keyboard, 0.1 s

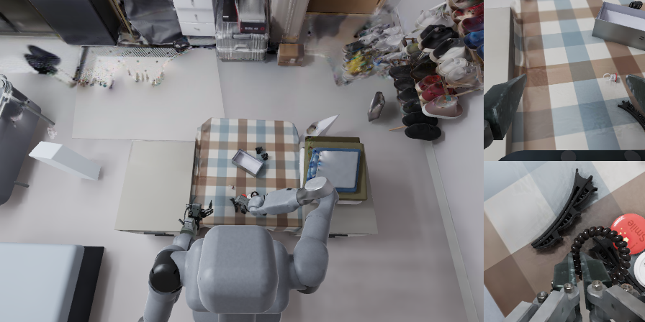R 17 1495 244, -27 95 14, 45 0 89, 8. L -192 1298 253, 17 55 82, 98 -1 -19, 88. Camera 1528, 1 94 34, 100 -1 0

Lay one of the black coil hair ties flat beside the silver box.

R> d1 r6 x8
